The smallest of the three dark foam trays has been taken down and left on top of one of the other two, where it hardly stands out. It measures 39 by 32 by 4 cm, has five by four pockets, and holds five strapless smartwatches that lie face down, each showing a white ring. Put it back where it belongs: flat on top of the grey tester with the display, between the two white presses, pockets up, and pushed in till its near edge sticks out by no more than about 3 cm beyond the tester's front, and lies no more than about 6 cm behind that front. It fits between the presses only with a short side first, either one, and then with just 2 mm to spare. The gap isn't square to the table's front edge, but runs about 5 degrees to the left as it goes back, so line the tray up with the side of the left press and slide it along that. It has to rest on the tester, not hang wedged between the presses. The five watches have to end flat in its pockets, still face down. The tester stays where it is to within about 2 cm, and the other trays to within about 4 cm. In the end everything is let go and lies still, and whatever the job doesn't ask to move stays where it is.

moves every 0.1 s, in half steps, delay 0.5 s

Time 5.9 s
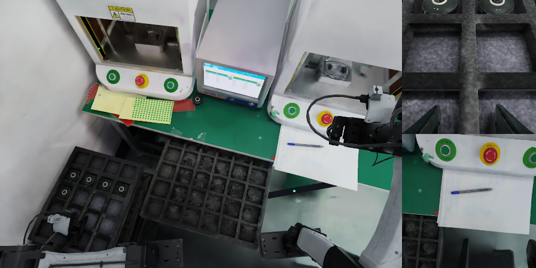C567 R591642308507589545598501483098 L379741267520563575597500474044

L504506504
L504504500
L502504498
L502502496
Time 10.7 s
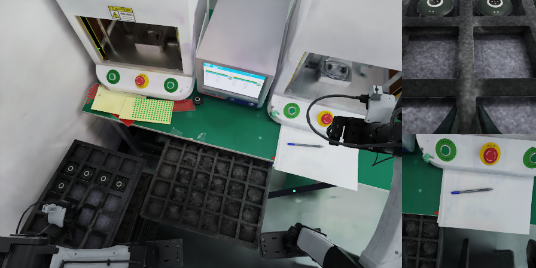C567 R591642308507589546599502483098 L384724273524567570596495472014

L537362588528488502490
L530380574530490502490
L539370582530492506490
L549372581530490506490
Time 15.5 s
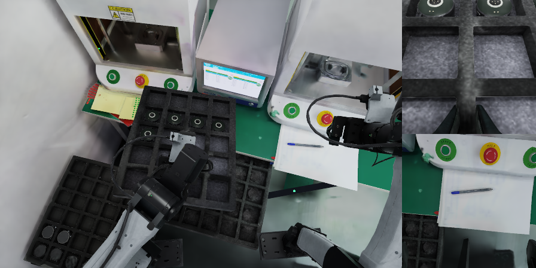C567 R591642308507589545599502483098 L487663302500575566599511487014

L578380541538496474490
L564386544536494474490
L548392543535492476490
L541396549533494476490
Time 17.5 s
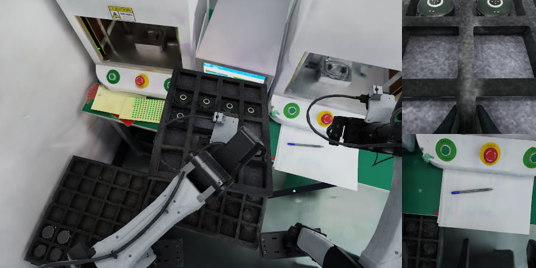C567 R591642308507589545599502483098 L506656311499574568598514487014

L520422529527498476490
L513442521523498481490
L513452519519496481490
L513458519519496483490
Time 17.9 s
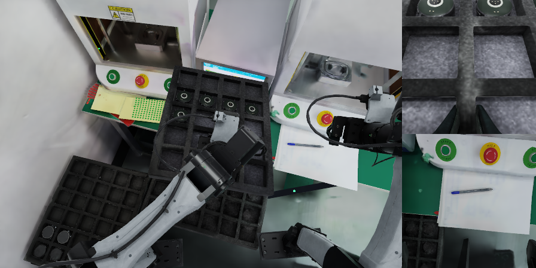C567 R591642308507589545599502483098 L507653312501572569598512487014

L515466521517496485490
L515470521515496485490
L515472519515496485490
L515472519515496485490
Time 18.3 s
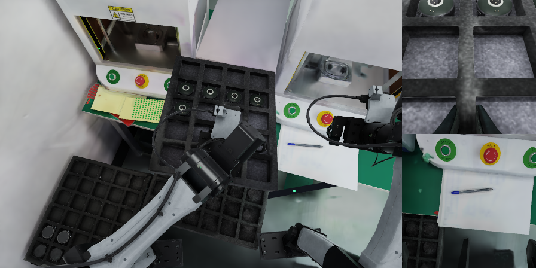C567 R591642308507589545599502483098 L508648313504568573599509486014

L515470513517494481490
L516470509519492475490
L518470503524492471490
L518472503522492471490
L510498495509496488490
L509540488492502504490
L510570493481506517490
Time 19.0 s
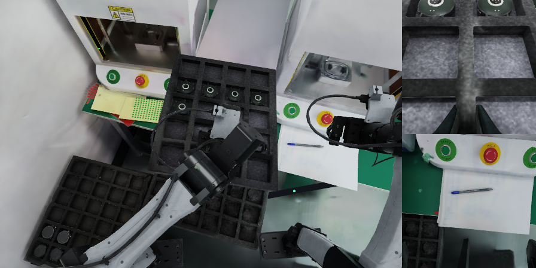C567 R591642308507589545599502483098 L508647313505567574599507486014

L510580495477510523490
L510584497475512525490
L512586501474512527490
L514586503474514529490
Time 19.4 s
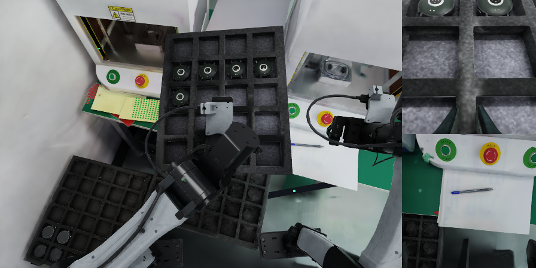C567 R591642308507589545599502483098 L509632317511547588599484496014

L512586507474514529490
L512582507474516527490
L514580505474516527490
L518578503475518525490
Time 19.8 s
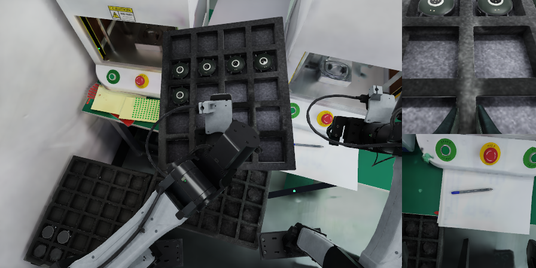C567 R591642308507589545599502483098 L510631318512546588598482496014

L522578503475518525490
L524576503475520523490
L522574503475520523490
L524572503475520523490
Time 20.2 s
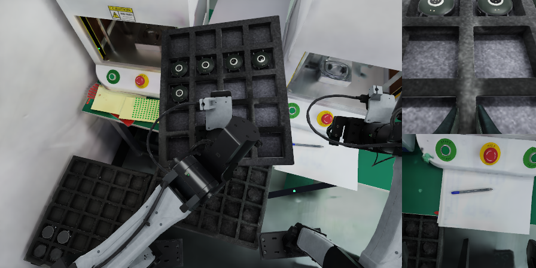C567 R591642308507589545599502483098 L509633321509546588599484499014

L526570504475520521490
L528570504475520521490
L528572504475520521490
L530572502473520520490
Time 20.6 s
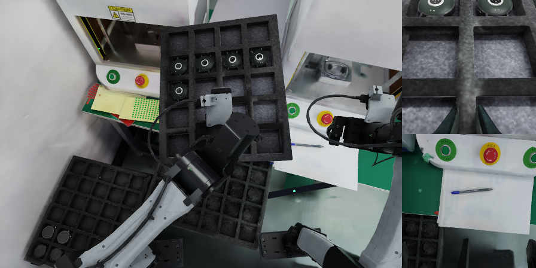C567 R591642308507589545599502483098 L509634324508546588599485499014

L532574502473522520490
L532574502473522520490
L530574498475522521490
L526574494475522521490
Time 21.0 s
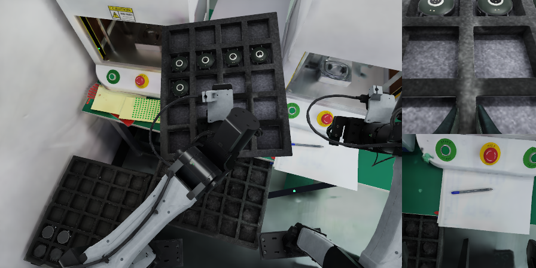C567 R591642308507589545599502483098 L510634326507546589599485499014

L525572489475520521490
L523570489475520521490
L523572489473520520490
L523572487473520520490
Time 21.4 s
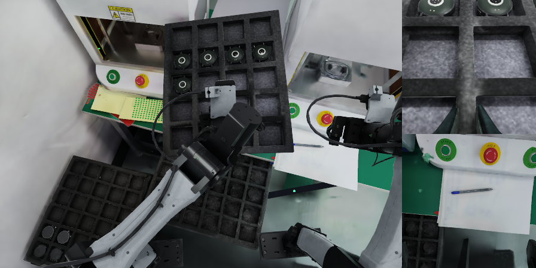C567 R591642308507589545599502483098 L512635329508546588599486499014

L521572487473520520490
L517570485475518519490
L509558483477514517490
L501542482483510511490
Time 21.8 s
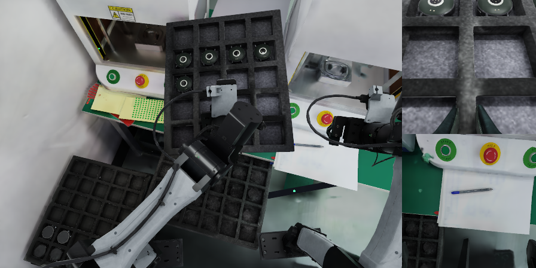C567 R591642308507589545599502483098 L512635329508546589599486498014

L495528484488504507490
L495518490492502506490
L494512494
L494506498
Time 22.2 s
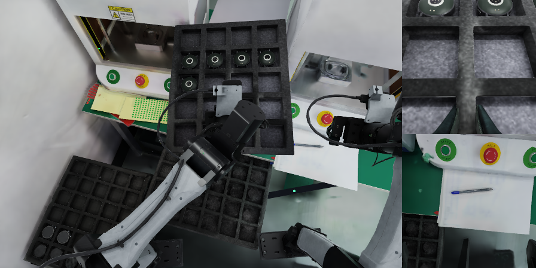C567 R591642308507589545599502483098 L515640329511552585599491493014

L496502500
hold
hold
hold
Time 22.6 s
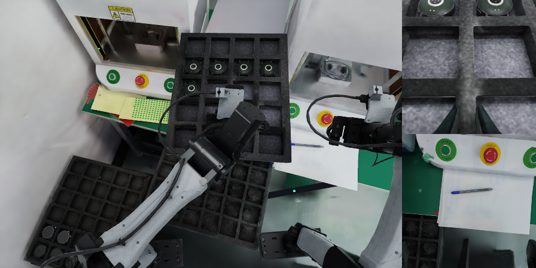C567 R591642308507589545599502483098 L515643327512557582599494490014

L502504500500500502490
L506508498498500506490
L510512497495502510490
L510512497495502510490
L512508497495502510490
L516498495498504506490
L520492495498506504490
L520488495
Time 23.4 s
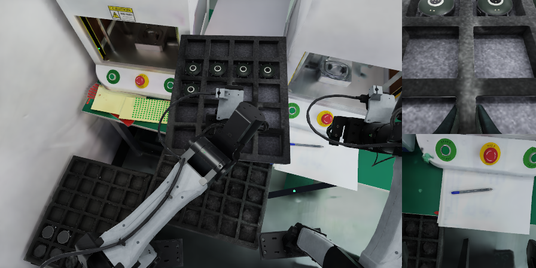C567 R591642308507589545599502483098 L515645327511558581599495490014

L522492495500506502490
L526496496498508502490
L526496496498508502490
L526496496498510500490
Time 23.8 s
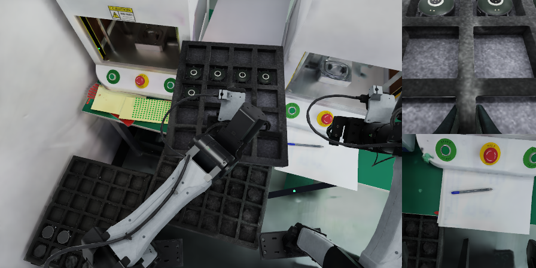C567 R591642308507589545599502483098 L515648327509562578599499489014

L524494495500510498490
L522494501502510498490
L518494507502508498490
L515494513502508498490
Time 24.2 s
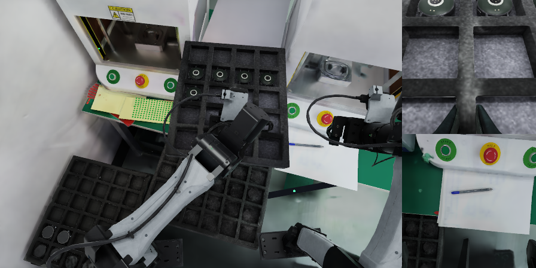C567 R591642308507589545599502483098 L517649327509563577599500488014

L515492519502508496490
L515492523504508496490
L514490527504508496490
L516486527506506494490
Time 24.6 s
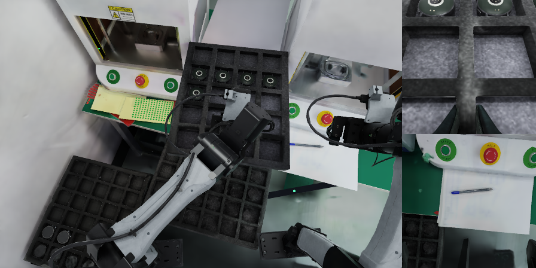C567 R591642308507589545599502483098 L518650326511564576599501485014

L518484527506506494490
L518482527506506494490
L516480529506504494490
L516480529506504494490
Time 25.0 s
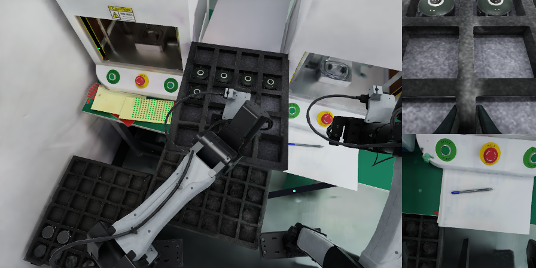C567 R591642308507589545599502483098 L518651328512565575598502483014

L516480529504504492490
L516480529504504492490
L516480529504504492490
L516480527506504494490
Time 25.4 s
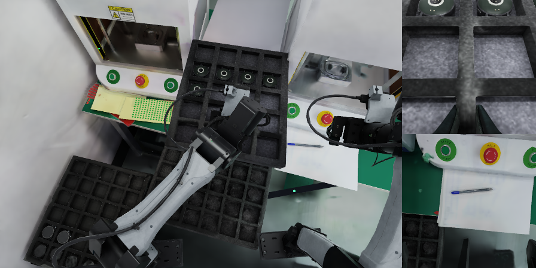C567 R591642308507589545599502483098 L518651331513565575598502482014

L516480527506504494490
L516480529506502494490
L516480531506502494490
L516480529506502494490
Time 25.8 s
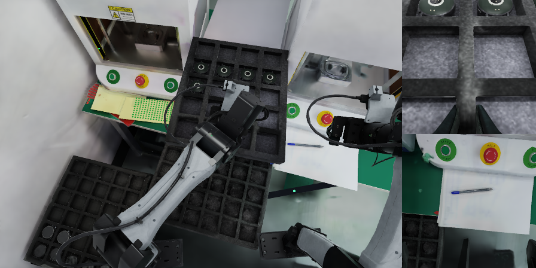C567 R591642308507589545599502483098 L518651334513565575598501482014

L516480529506502494490
L516480529506502494490
L516480529506502494490
L514480529506502494490
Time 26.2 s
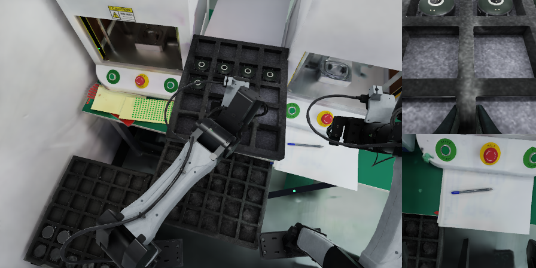C567 R591642308507589545599502483098 L518652336513565575598502481014

L514480529504502494490
L514480529504502494490
L514482529504502494490
L513484525504504494490
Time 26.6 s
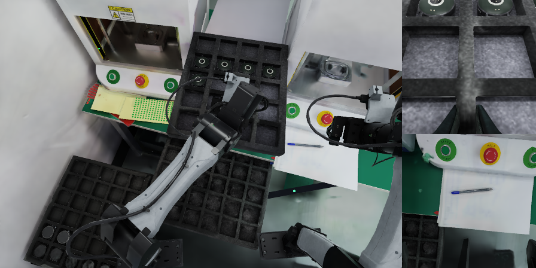C567 R591642308507589545599502483098 L518652339513565575598502482014

L513482525504502494490
L513482525504502494490
L514480527506502494490
L512482527504502494490
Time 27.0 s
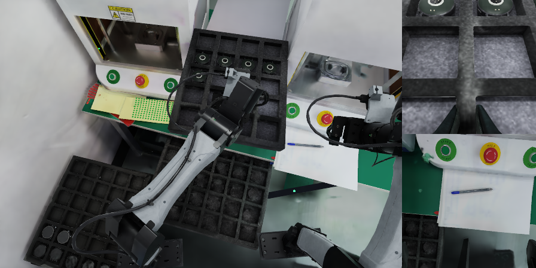C567 R591642308507589545599502483098 L519651343513564575598502482014

L512482527504502494490
L514480529504502494490
L513482525504502496490
L513484525504502496490
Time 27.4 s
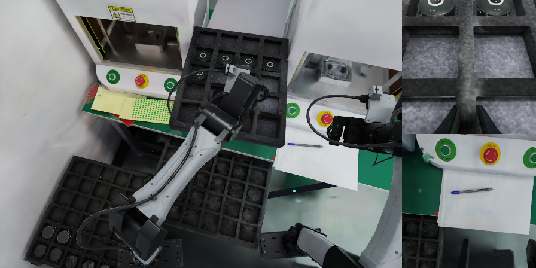C567 R591642308507589545599502483098 L519652345513565575598501482014

L513486523
L511486523
L511484525
L513484523
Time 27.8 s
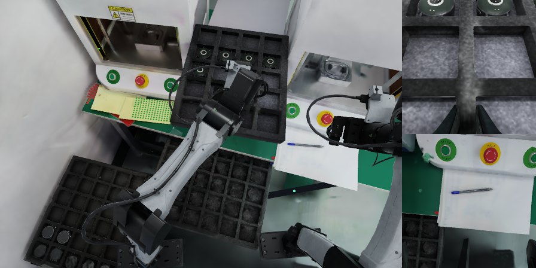C567 R591642308507589545599502483098 L520652349513564576598501482014

L513484525
L511486523
L511486523
L511486523
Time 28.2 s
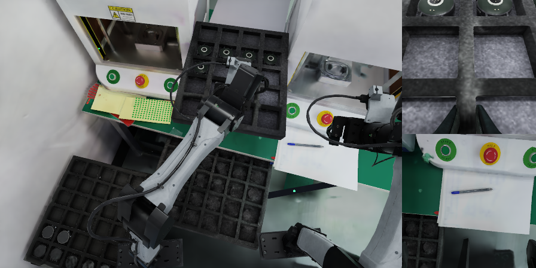C567 R591642308507589545599502483098 L521652351513564576598501482014

L513486523
L511486525
L511488525
L511488523
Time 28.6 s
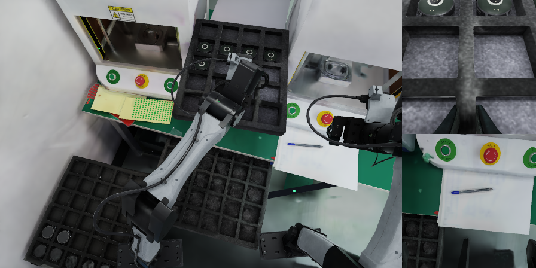C567 R591642308507589545599502483098 L521652354513564576598501482014

L511488523
L511488523
L511486525
L511488523
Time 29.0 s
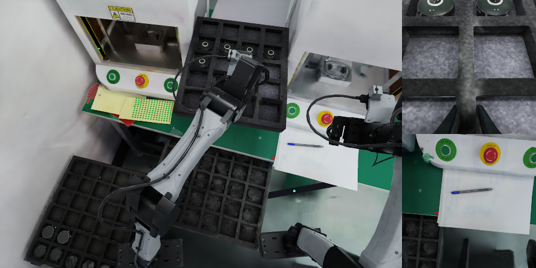C567 R591642308507589545599502483098 L522652357513564576598501482014

L511488523
L511488523
L511490523
L511490523
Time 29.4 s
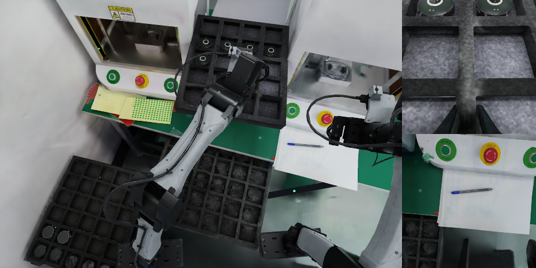C567 R591642308507589545599502483098 L522653360513564576598501482014

L511490521
L511492523
L511494523
L511494523
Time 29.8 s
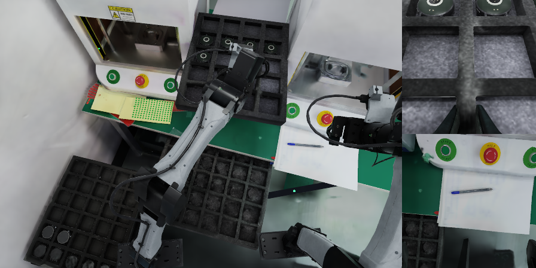C567 R591642308507589545599502483098 L523653363513564576598501482014

L511496521
L511498521500502498490
L511500521
L511500521
